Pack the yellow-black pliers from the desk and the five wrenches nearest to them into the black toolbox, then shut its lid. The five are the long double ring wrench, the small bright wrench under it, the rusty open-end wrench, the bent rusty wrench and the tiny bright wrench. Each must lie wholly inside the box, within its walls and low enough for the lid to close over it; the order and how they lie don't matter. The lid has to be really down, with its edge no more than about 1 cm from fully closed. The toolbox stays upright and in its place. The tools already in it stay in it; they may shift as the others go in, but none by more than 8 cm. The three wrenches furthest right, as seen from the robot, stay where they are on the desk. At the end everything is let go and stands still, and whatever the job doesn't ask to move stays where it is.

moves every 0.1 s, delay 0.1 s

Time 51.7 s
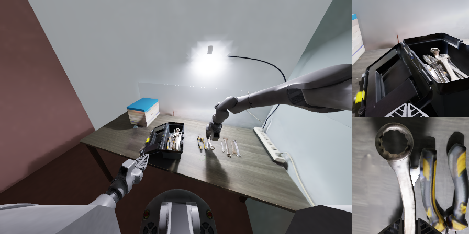C530 R567641406507593536401501516012e603522314 L455627354525528593594514470000e421577194 E500530

R472488503
R467486503502499500490
R460485503
R472489503
R471489503502499501490
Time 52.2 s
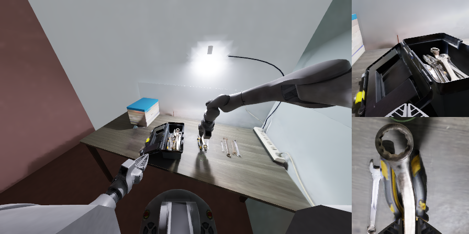C530 R553635405507593537401501515012e599520317 L455627354525528593594514470000e421577194 E500530

R466487502503499500490
R460484501503499500490
R471489502
R471489502
R467487502502500501490
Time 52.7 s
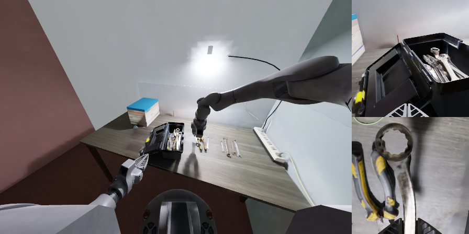C530 R540631404507592539401501514012e593518320 L455627354525528593594514470000e421577194 E500530

R461485502
R472490501
R471492501502499500490
R467491502
R459490501
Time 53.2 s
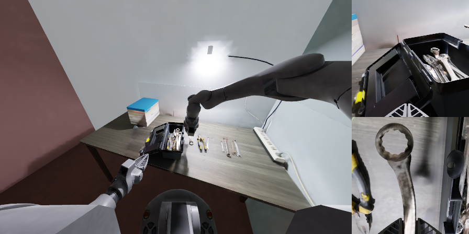C530 R525625404507591542401501513012e586517323 L455627354525528593594514470000e421577194 E500530

R472494501
R471496500501499501490
R466495500
R459494499
R471497500
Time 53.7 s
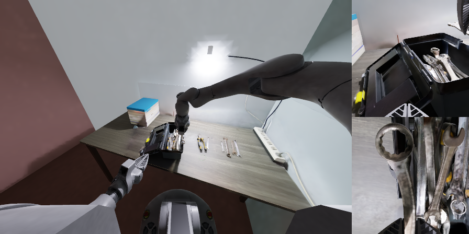C530 R510622403506590542401501512012e575518326 L455627354525528593594514470000e421577194 E500530

R477512500
R479526500
R478528499501500501490e478515502
R487532500e484516501
R494535501
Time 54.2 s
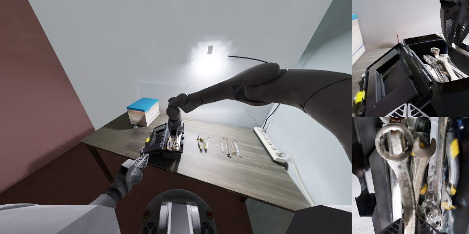C530 R500630403505590543401500512012e566523327 L455627354525528593594514470000e421577194 E500530

R498525501
R498519501
R498519503
R499515502501500500514
R499507501501500500512
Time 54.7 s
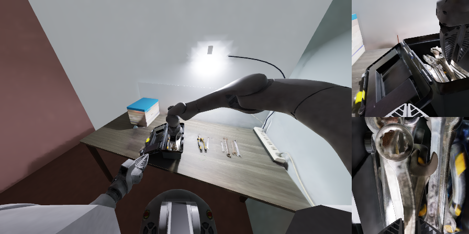C530 R499641402505590543401500512012e563529327 L455627354525528593594514470000e421577194 E500530

R498502502501500500511
R498502501
R499502501
R500501502
R501489502
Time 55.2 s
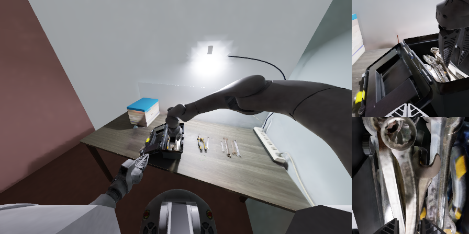C530 R499641402506590543401500512023e563529327 L455627354525528593594514470000e421577194 E500530

R501476501
R504460502
R506452502
R518464504499502501500
R528479506498503501500
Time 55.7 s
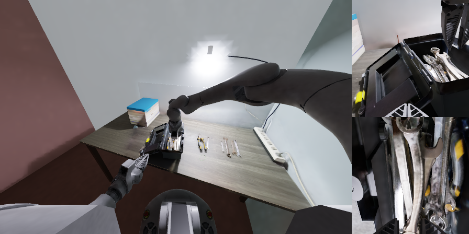C530 R503628403506590543401501512023e567522327 L455627354525528593594514470000e421577194 E500530

R529489505498503501500
R527492504498503501500
R524493502498503500500
R520494502
R516495501
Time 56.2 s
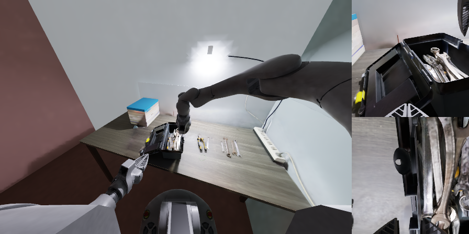C530 R516623406508591541402500518023e576517326 L455627354525528593594514470000e421577194 E500530

R512496501499501501500
R513490502
R516485502
R510489501
R502495500
